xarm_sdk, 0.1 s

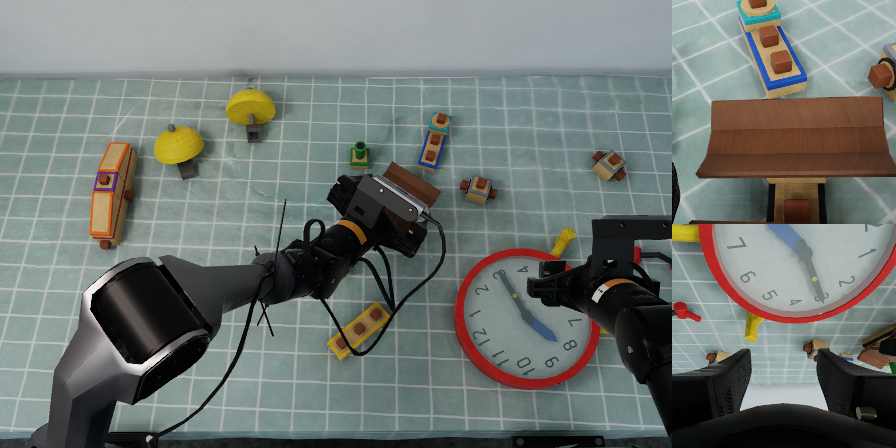R 239 -294 146, 56 1 -83, 0 100 1, 53. L 379 -87 59, 68 -53 -51, -61 -79 0, 98. Camera -7 -3 852, 40 0 -92, 1 -100 0
right.set_servo_cartesian([238.6, -293.9, 145.9, 179.5, 33.8, 179.7])
right.set_gripper_position(452)
left.set_servo_cartesian([379.2, -86.7, 59.3, 179.7, -59.5, -37.4])
left.set_gripper_position(843)

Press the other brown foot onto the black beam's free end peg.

right.set_servo_cartesian([239.4, -294.8, 152.1, 179.9, 34.8, 180.3])
right.set_gripper_position(460)
left.set_servo_cartesian([381.9, -89.1, 60.3, 179.5, -60.7, -37.6])
left.set_gripper_position(850)
